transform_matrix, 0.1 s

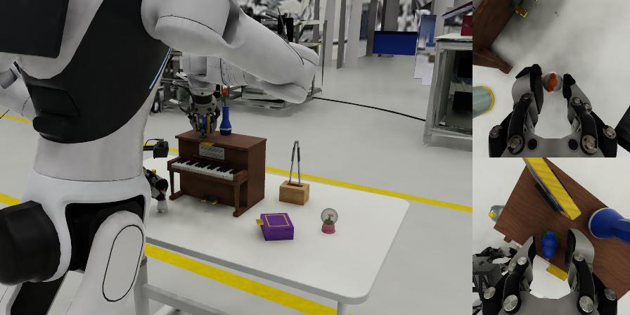R 424 50 224, 35 24 -91, 58 -82 0, 40. L 264 93 56, 41 -57 -71, -81 -59 0, 27. Camera -658 -730 565, 81 50 -31, 52 -85 0
right matrix: 0.738 0.579 0.346 0.424 0.525 -0.815 0.244 0.050 0.423 0.002 -0.906 0.224; gripper: 0.040
left matrix: 0.417 -0.809 0.415 0.264 -0.573 -0.588 -0.571 0.093 0.705 0.001 -0.709 0.056; gripper: 0.027

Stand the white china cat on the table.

right matrix: 0.740 0.581 0.338 0.423 0.527 -0.814 0.244 0.052 0.417 -0.002 -0.909 0.222; gripper: 0.008
left matrix: 0.412 -0.814 0.410 0.264 -0.570 -0.581 -0.581 0.093 0.711 0.006 -0.704 0.054; gripper: 0.045
